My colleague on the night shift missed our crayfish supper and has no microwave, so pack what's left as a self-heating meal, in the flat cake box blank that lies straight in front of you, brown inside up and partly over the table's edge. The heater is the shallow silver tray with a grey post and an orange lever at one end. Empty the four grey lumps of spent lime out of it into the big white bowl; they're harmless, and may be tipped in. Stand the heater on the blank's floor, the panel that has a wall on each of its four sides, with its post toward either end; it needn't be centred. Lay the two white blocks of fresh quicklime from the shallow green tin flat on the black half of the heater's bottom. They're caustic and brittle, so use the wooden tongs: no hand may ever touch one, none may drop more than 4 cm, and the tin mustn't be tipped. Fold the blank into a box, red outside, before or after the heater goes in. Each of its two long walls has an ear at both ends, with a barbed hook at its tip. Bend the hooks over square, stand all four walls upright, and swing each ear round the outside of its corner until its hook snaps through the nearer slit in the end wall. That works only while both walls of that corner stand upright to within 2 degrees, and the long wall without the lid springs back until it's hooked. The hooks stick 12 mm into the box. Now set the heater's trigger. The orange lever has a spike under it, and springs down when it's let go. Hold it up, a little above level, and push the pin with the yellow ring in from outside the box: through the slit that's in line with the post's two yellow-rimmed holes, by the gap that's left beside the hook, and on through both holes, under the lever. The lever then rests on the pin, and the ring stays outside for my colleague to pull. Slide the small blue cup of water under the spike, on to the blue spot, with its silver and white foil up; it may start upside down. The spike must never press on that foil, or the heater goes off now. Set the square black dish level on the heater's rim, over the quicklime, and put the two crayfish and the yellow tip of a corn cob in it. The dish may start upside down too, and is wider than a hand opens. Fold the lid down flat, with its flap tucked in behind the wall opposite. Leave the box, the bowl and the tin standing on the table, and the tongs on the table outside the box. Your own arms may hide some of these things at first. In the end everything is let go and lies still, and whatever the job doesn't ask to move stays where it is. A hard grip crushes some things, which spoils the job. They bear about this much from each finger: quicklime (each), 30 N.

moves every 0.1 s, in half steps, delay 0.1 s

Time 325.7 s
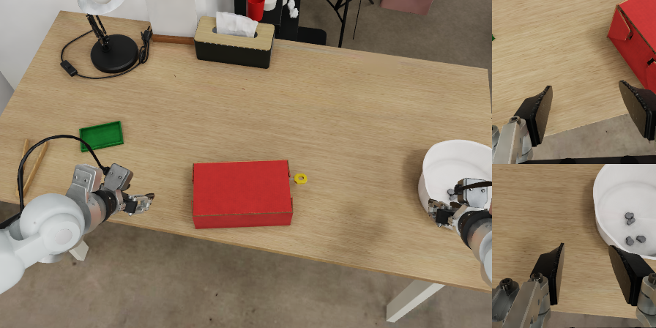C561 R603705340507579561599499490042e622638204 L443727355523581554592499462059e358652253

L462494503
L470494502502502500500
L480492503e496486484
L482494502e498482488
L484494504500502500500
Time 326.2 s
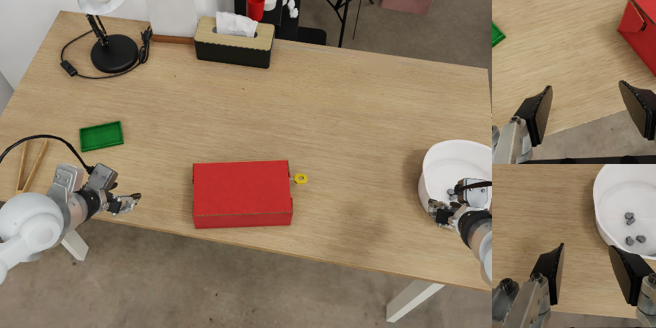C561 R603705340507579561599499490042e622638204 L435727355525580554591499459059e355652247

L488494504
L484494502
L486494502502502498500
L492494501e501482492
L496496501e504478498
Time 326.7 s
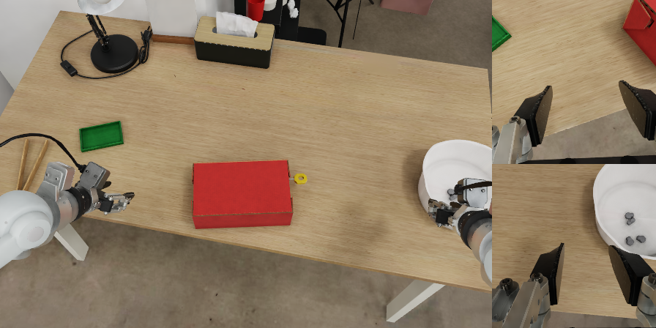C561 R603705340507579561599499490042e622638204 L432727355527580554590499457059e354651245

L500494502
L502494502
L504494501
hold
hold
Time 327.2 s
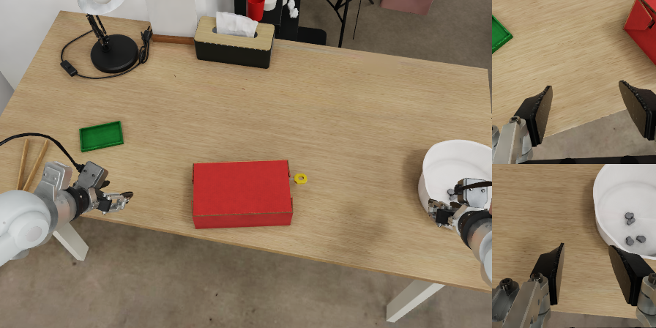C561 R603705340507579561599499490042e622638204 L431727355527580554590499457059e355649245

hold
hold
hold
hold
hold
